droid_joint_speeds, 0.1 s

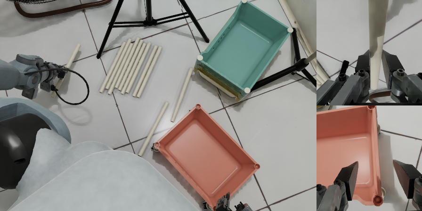R joints -114 52 14 133 49 -22 39, 218 -198 220, 56 6 -83, -8 -99 -12, 50. L joints 114 -19 -16 -84 91 5 7, 162 589 70, 40 15 -90, -34 94 0, 15. Camera 109 28 1209, 17 16 -97, 68 -73 0

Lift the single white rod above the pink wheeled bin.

[0.00, 0.00, 0.00, 0.00, 0.00, 0.00, 0.00, 0.51, 0.00, 0.00, 0.00, 0.00, 0.00, 0.00, 0.00, 1.00]
